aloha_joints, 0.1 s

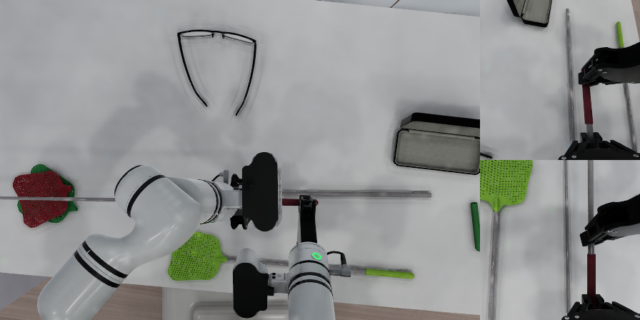R joints 50 107 -142 -100 -157 -94 175, 337 -99 90, 41 -7 -91, 91 -2 42, 12. L joints -71 -109 121 40 100 73 -127, 341 -6 86, -14 -32 -94, -99 0 15, 11. Camera 454 -5 860, -5 2 -100, 1 -100 -2
[-1.231, -1.907, 2.118, 0.696, 1.744, 1.279, -2.213, 0.18, 0.876, 1.870, -2.484, -1.747, -2.732, -1.638, 3.050, 0.19]

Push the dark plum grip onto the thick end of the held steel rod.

[-1.238, -1.913, 2.116, 0.697, 1.733, 1.272, -2.209, 0.42, 0.867, 1.861, -2.480, -1.767, -2.726, -1.609, 3.046, 0.08]
